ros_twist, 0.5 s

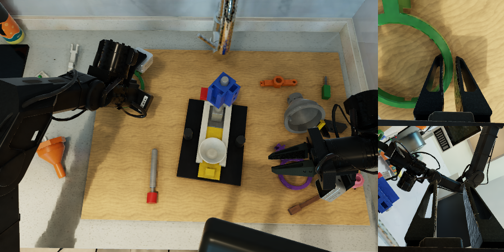R 360 -53 196, -32 91 -25, -85 -17 49, 26. L 484 269 36, 46 -12 -88, -26 -97 0, 8. Camera 194 62 706, 34 10 -93, 27 -96 0

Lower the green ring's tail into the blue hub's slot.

right_twist: {linear: {x: -0.011, y: 0.161, z: -0.012}, angular: {x: 0.00, y: -0.02, z: 0.01}}
right_gripper: {position: 0.025}
left_twist: {linear: {x: -0.083, y: -0.052, z: 0.103}, angular: {x: 0.76, y: -0.15, z: -0.83}}
left_gripper: {position: 0.000}
